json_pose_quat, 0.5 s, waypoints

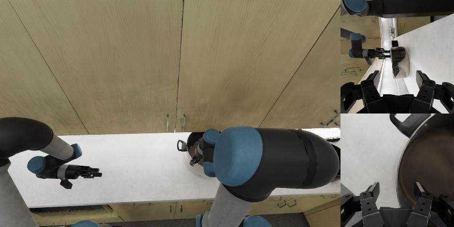R 381 -158 171, 10 10 -99, 68 -73 -1, 58. L 324 394 152, -1 -99 -10, 7 10 -99, 63. Camera -61 19 1074, 67 -3 -75, -2 -100 2
{"right": {"position": [0.381, -0.158, 0.171], "rotation": [0.031, -0.928, -0.365, -0.064], "gripper": 0.058}, "left": {"position": [0.324, 0.394, 0.152], "rotation": [0.019, 0.028, 0.742, -0.669], "gripper": 0.063}}

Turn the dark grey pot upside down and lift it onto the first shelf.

{"right": {"position": [0.383, -0.155, 0.168], "rotation": [0.029, -0.923, -0.376, -0.070]}, "left": {"position": [0.325, 0.395, 0.142], "rotation": [0.001, -0.003, 0.735, -0.678]}}
